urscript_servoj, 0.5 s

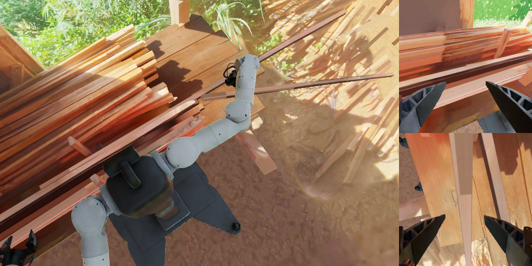R joints -164 -4 147 -52 12 -29 77, 214 -680 130, 4 13 -99, 96 -28 0, 80. L joints 161 -63 -176 -101 -40 15 -77, 131 537 275, 78 -25 -57, -32 -95 -2, 80. Camera -281 -94 1563, 27 -18 -95, -57 -82 0
servoj([-2.8656, -0.0769, 2.5726, -0.9028, 0.2047, -0.5084, 1.3387]) # right
rq_move(0) # right
servoj([2.8133, -1.1059, -3.0733, -1.7697, -0.7024, 0.2650, -1.3480]) # left
rq_move(0) # left

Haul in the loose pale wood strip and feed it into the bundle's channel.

servoj([-2.9878, 0.0860, 2.4570, -0.7082, 0.2553, -0.6399, 1.2327]) # right
servoj([2.8476, -1.1338, -3.0674, -1.7579, -0.7206, 0.2361, -1.3376]) # left
